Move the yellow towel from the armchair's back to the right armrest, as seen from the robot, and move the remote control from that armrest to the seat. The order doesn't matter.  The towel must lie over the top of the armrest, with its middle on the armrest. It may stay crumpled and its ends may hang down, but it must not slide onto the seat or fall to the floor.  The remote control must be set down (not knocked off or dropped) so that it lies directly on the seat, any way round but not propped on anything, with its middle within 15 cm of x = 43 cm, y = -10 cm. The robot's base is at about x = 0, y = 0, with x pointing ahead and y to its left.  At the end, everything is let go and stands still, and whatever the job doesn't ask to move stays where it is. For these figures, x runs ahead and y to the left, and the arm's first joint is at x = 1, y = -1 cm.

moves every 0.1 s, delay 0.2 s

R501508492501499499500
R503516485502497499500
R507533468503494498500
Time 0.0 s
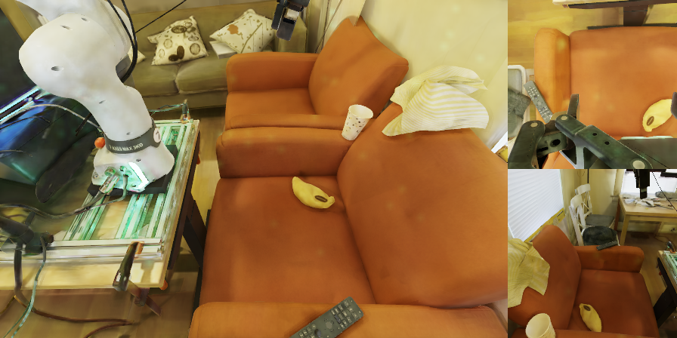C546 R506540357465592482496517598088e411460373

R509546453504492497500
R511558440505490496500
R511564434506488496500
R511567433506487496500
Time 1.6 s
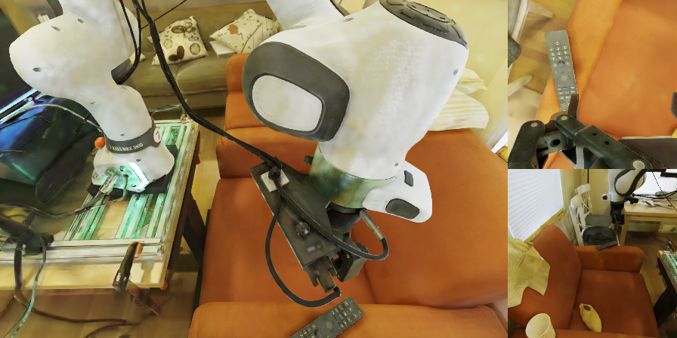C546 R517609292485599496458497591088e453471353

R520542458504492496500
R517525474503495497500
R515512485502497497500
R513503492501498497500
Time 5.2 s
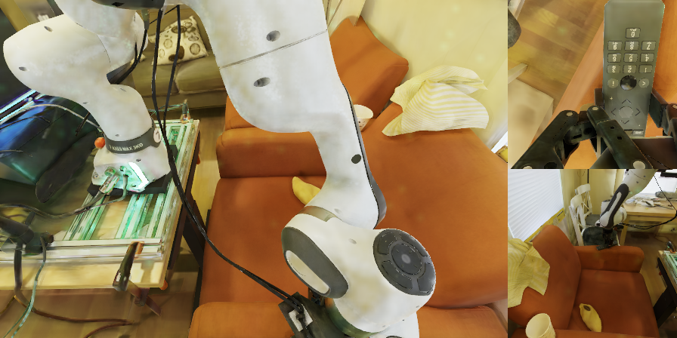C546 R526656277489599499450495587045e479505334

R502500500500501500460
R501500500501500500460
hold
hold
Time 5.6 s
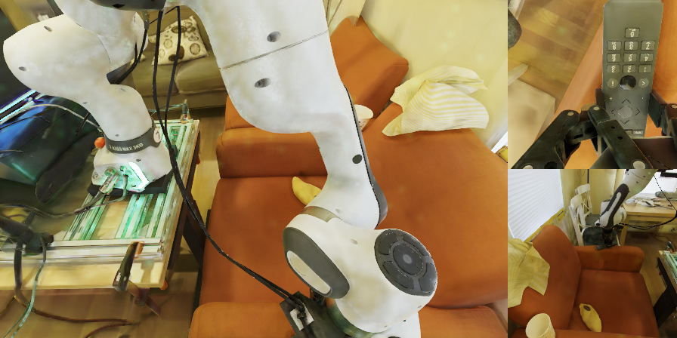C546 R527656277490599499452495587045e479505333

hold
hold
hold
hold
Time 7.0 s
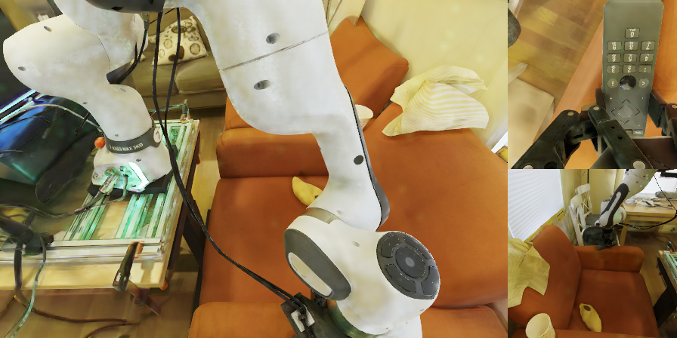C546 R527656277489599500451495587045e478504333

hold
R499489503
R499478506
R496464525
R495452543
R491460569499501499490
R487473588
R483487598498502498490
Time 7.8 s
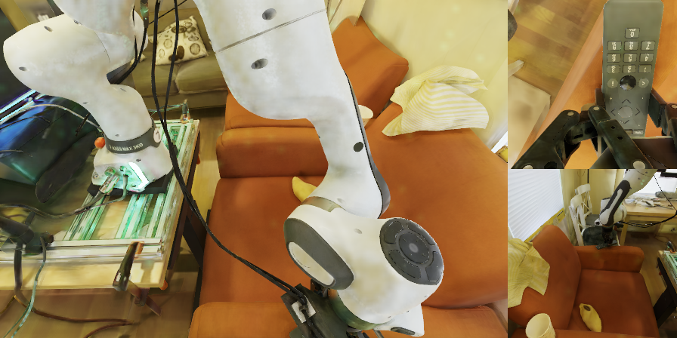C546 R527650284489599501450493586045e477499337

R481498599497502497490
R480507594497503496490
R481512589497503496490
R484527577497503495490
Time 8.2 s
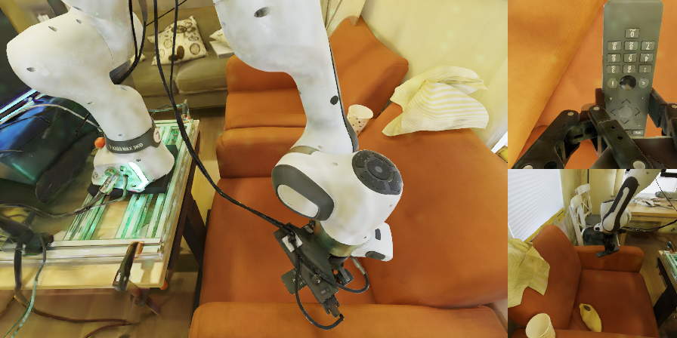C546 R523651314488599502449492586045e477492348

R488540567497504495490
R492560547497504495490
R496577530497505495490
R499589515496505496490
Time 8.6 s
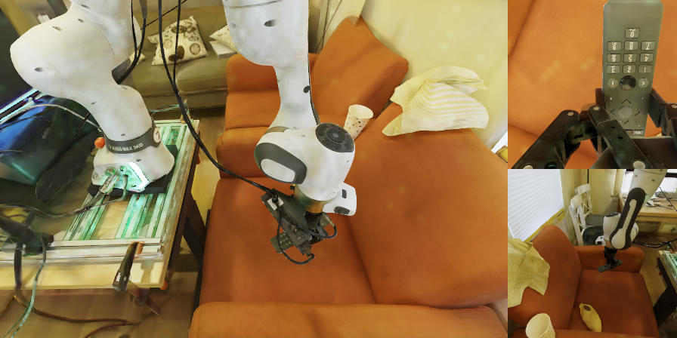C546 R519661338489599502448492585045e482496354

R504596505496505496490
R508587500497505496490
R511576498497504495490
R513555496497504495490
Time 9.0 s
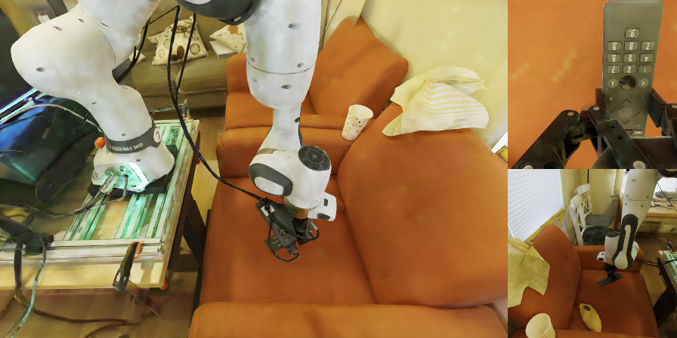C546 R515686344489599502448493585045e491514353

R513538494497504495490
R513526493497504495490
R512520493497504496490
R510512493497504496524
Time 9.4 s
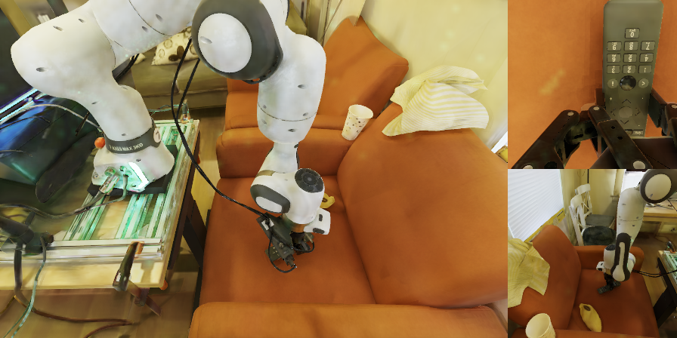C546 R516701345490599502449493585045e495530353

R508507494497504496524
R506503494497504496524
R506500494497503496518
R505500494497503497509
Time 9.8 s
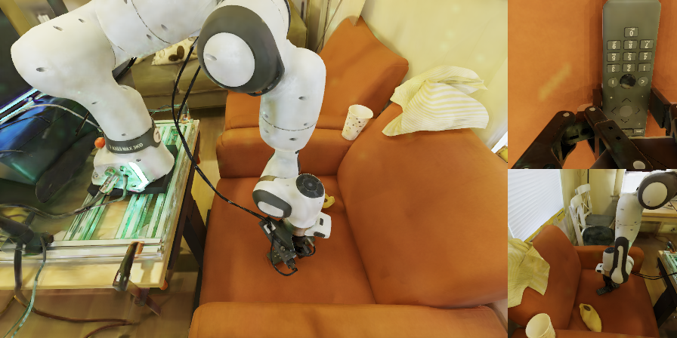C546 R517704345491600502449494586059e496534353

R504500494497503497500
R503500495498503497500
R501500496498502498500
R499500497
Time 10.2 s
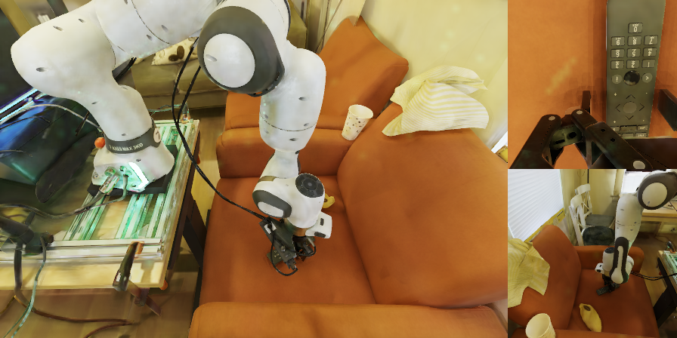C546 R519704344493600501450496587069e496534353

R498500498
hold
hold
hold
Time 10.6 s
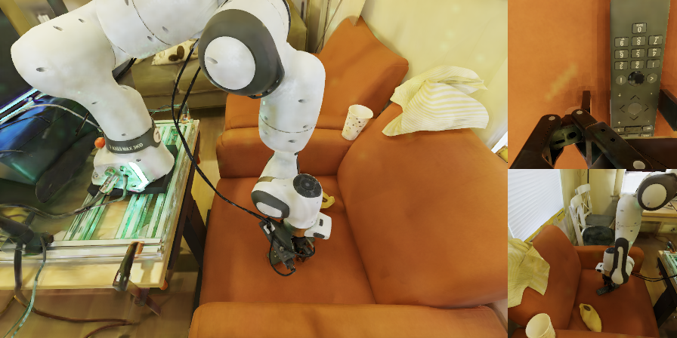C546 R519704343494600500452497587069e496535353

hold
hold
hold
hold
hold
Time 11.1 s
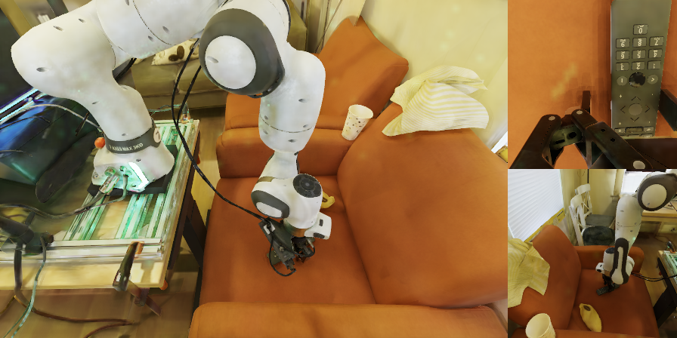C546 R519704343494600499451497587069e496534353

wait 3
R501487501500501500500
R501475501501502499500
R502449502501504497500
R504427504501505496500
R509409511502507495520
R514398518503508495520
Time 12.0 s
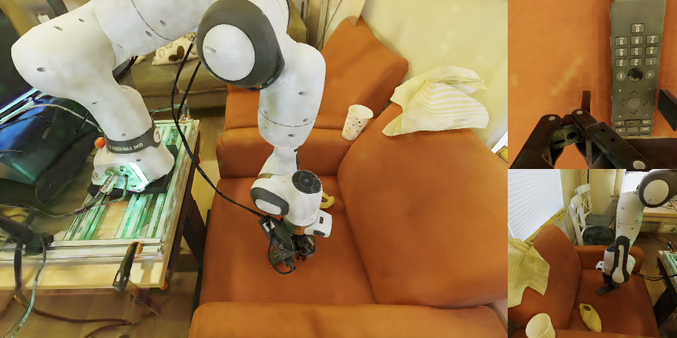C546 R520697342497600498453500588069e494527354

R521395526504508495518
R524397531504508496509
R525401534504508497500
R526403535504507497500
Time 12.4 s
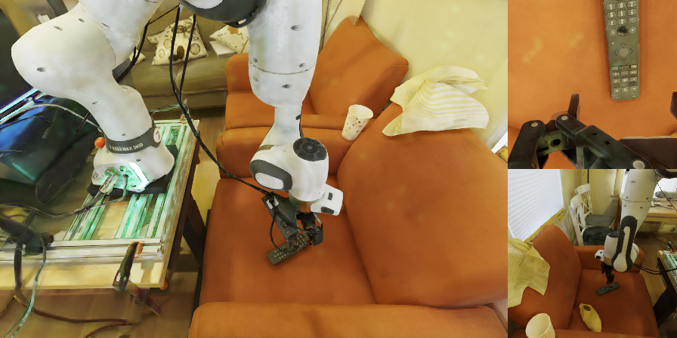C546 R528670347505600499460502592088e488505357

R526405536503507497500
R526406535503507497500
R526407532503508497500
R527408531503508497500
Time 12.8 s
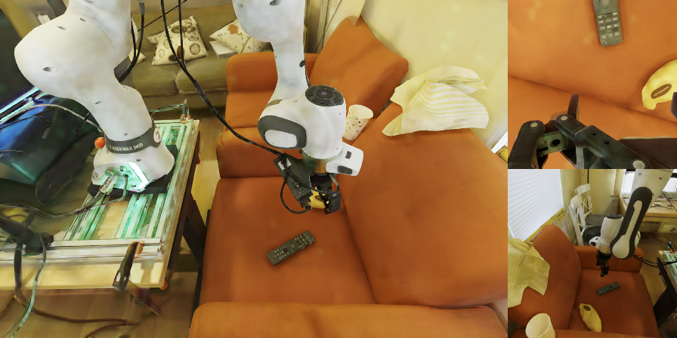C546 R539644357511599501467503594088e476486365

R529410530503508497500
R531412530502507497500
R537416530502507497500
R543419529501507497500
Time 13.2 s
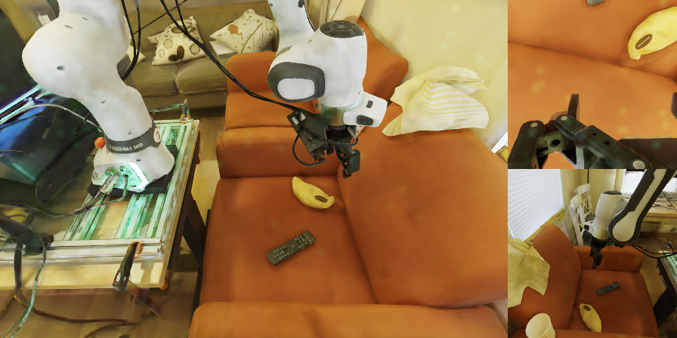C546 R550619367517598503476502597088e462473372

R550425529500507497500
R555430529500507497500
R561437530499507497500
R566442530499508497500
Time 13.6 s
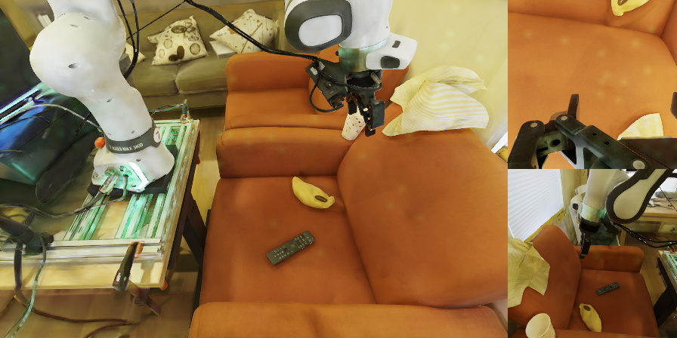C546 R564595379524597504484500599088e453468375

R572449530499508498500
R578456530498508498500
R582466529497507498500
R584474528497507498500
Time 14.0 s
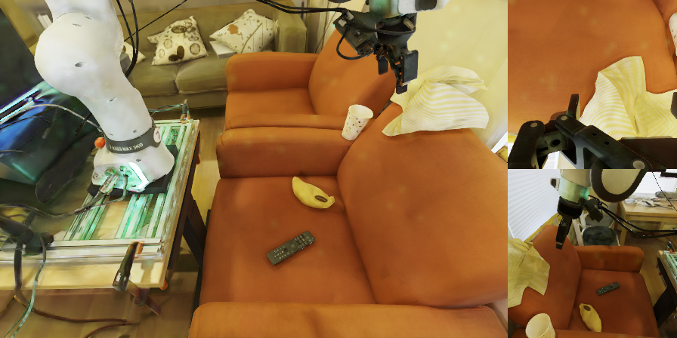C546 R582577391530595505492497600088e455469378

R572484521497506499500
R561491514496505500500
R541498504496503501500
R527501497495502501500
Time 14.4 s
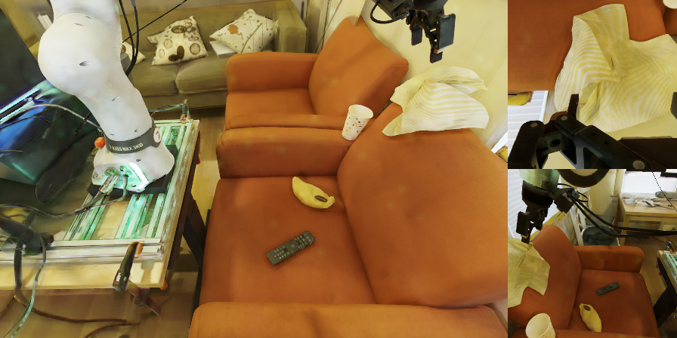C546 R600568401534594505497496600088e464475382

R516502492495501502500
R509501490495501502500
R506500491496501502500
R505500491496501502500
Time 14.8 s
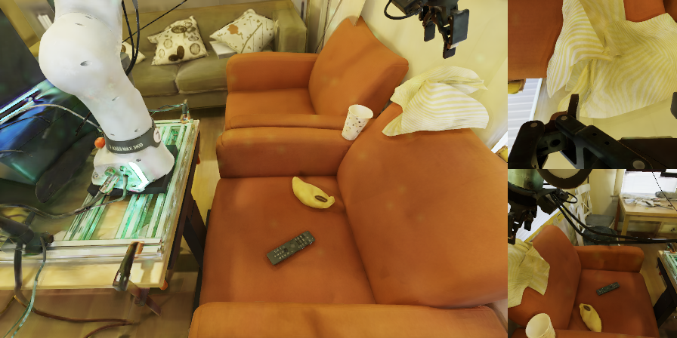C546 R606569403535594504499496600088e469479384

R504500493497500502500
R504501495
R502501498
R501501499
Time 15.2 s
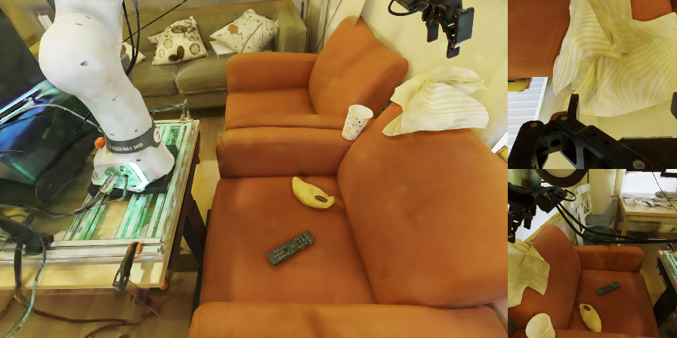C546 R607568401534594501499500600088e470480384

hold
hold
hold
hold
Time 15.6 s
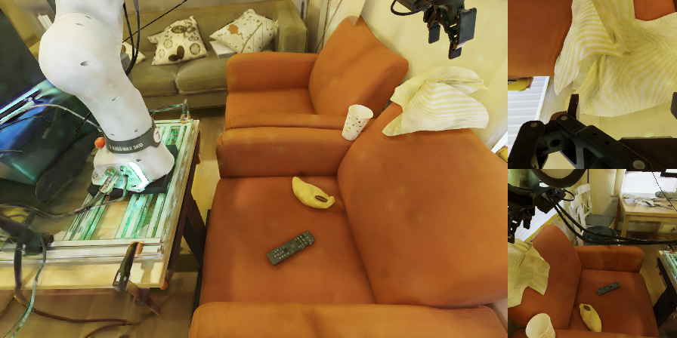C546 R607569401533594500499500600088e471480384

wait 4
R503508500
R507516498
R515532496
R523545495
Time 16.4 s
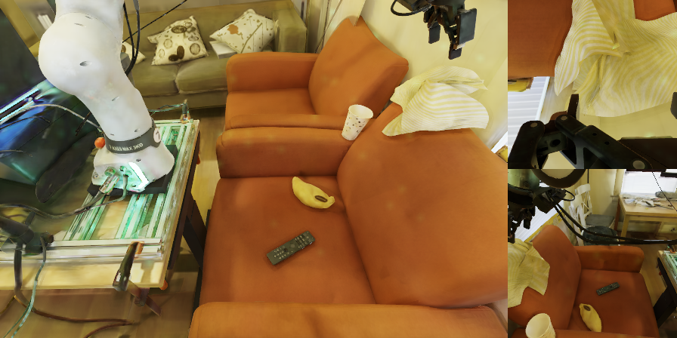C546 R607570400533594500499500600088e472482384

R529550496
R531550498500498497500
R530546501501498497500
R528542503501498497500
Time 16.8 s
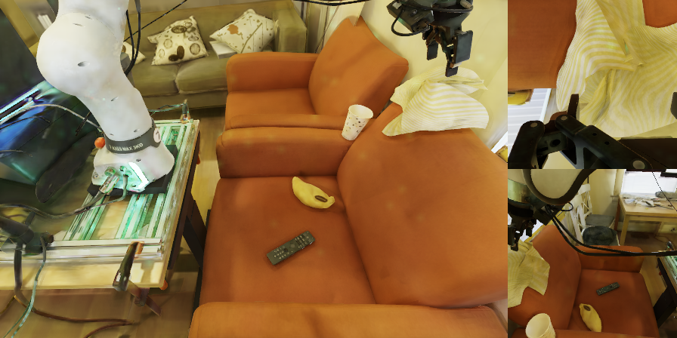C546 R611582398531595499500501600088e477487384

R525532504501498497500
R522524504501498496500
R519518504501498496500
R516517502501498497500
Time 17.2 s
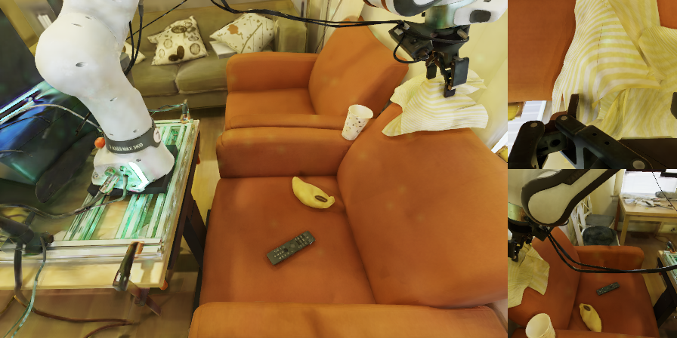C546 R615593398531595499500501600088e483494385

R513515501501498497460
R512512501501498497460
R511509501501498497460
R510509503501498497460
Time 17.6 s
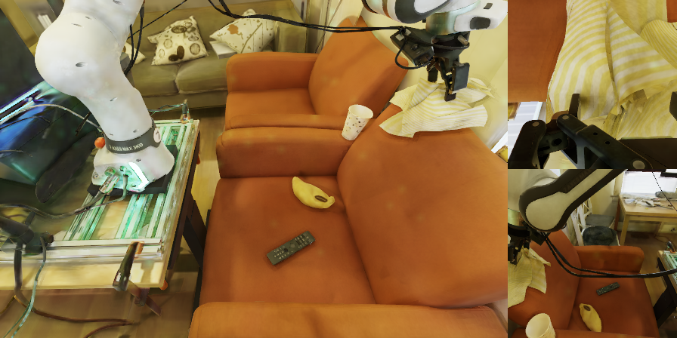C546 R617595398531595499500501600077e484497385

R509510504501498497460
R507511503501498498460
R506513500501498498460
R507511499501498498460
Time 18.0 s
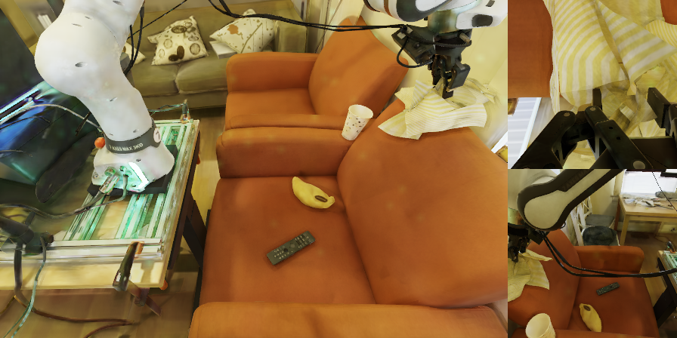C546 R618594399532595499500501600041e485497385

R507510499501499498462
R506508500501499498463
R505507501501500498465
R505506502501500498466
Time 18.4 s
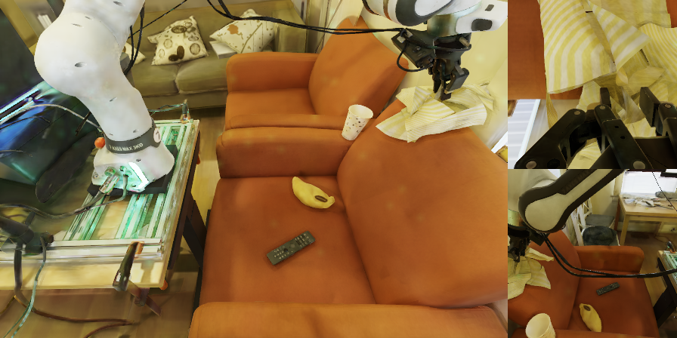C546 R618596399532595500499501600035e485497385

R505506502501500498466
R505506502501500499467
R505505502
R505505502
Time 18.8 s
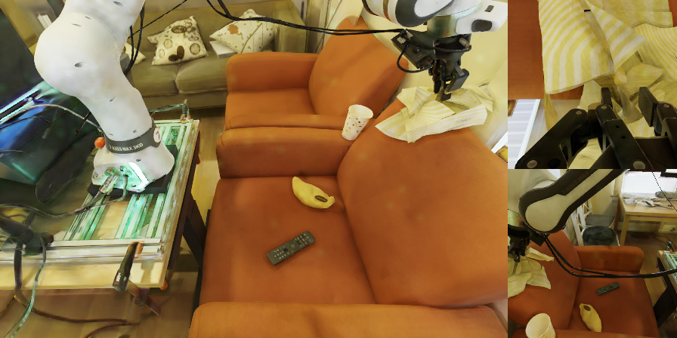C546 R618596398532595500498501600033e485498385

R505505502
R504505502
R504505502
R504505502
